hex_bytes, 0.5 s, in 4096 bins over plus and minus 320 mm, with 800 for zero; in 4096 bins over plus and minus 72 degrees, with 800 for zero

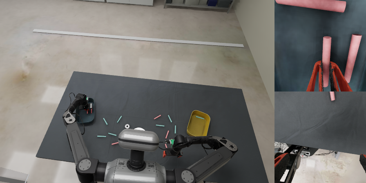R 264 1213 264, -7 99 -14, 100 7 1, 97. L -429 1339 689, -3 100 6, 99 2 13, 9. Camera 1363, 2 83 56, 100 -2 0

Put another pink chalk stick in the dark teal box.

8008008008008008000007FF7FB8018038007FCFFF
